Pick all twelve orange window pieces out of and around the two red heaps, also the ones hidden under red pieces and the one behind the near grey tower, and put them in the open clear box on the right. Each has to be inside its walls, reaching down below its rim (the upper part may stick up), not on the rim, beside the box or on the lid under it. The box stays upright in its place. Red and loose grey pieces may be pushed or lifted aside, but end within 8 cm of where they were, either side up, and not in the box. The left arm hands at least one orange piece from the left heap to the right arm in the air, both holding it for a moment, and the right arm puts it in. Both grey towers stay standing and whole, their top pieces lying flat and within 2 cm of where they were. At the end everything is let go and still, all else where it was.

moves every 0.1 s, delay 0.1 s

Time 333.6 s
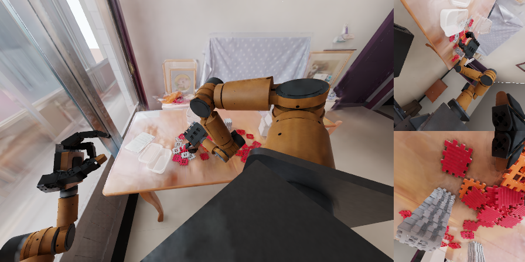C542 R497667403528594518504517402049e505566364 L415590325597498525475490596069e394634202 E462542

hold
hold
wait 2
R500498500
R500497500
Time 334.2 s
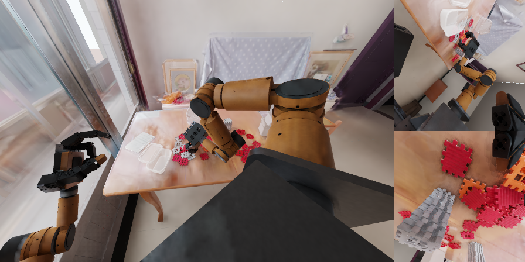C542 R497667403528594517504517402050e505566364 L415590325597498525475490596069e394634202 E462542

R497493500
R493490500
R491489500e501486505
R491488500e501486505
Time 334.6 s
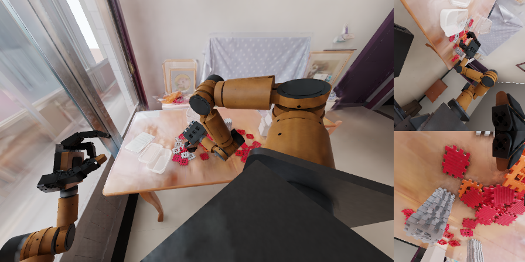C542 R494663402528594518505517402050e505562364 L415590325597498525475490596069e394634202 E462542

R492488501
R492490501
R492491500
R492490500
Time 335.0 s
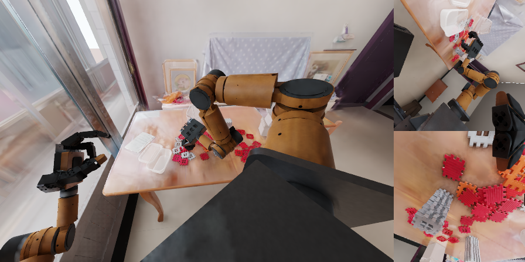C542 R491659403528594518504517402050e505556365 L415590325597498525475490596069e394634202 E462542

R491489500
R491488500
R491488500
R492490500
